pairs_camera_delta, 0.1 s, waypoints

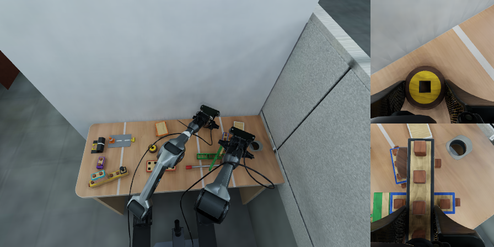R 241 132 952, 18 23 96, 87 41 -26, 31. L 137 2 1209, 22 13 97, 89 38 -25, 51. Camera 1026, 0 -56 -83

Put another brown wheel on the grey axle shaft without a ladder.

R: position x=+0 y=+0 z=+0 rotation rx=-0.5 ry=+0.5 rz=+0.2 grip=-31 | L: position x=-9 y=-22 z=-42 rotation rx=-2.5 ry=+1.6 rz=-7.5 grip=-40
